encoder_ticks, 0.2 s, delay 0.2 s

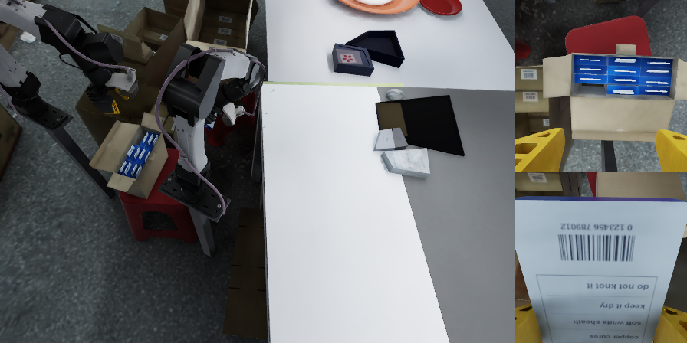R joints 1 97 62 -72 -43 66, 227 -193 112, -23 68 -70, -95 -31 1, 66. L joints -68 85 64 -53 5 6, 107 12 131, 3 -29 -96, -96 -27 5, 59. Camera -275 -604 865, 46 17 -87, 47 -88 7
2058,3155,2752,1224,1564,2800,66,1273,3019,2779,1449,2107,2112,59

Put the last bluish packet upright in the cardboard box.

2062,3139,2744,1224,1537,2808,61,1334,3083,2942,1580,2119,2137,68
